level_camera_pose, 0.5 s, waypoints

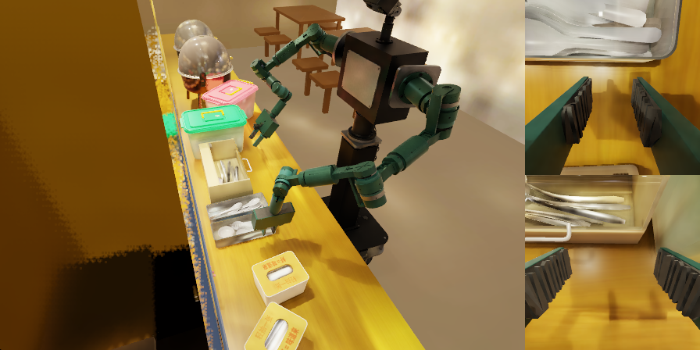R -48 870 1364, -59 79 -17, -29 -1 96, 71. L 23 936 788, -12 96 24, 95 4 32, 34. Camera 1012, 0 63 77, 100 0 0
R488718591441579483471499596071 L506734447488596524595504532034

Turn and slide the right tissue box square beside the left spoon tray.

R488718591441579483471499596072 L506725444483598511583508556034
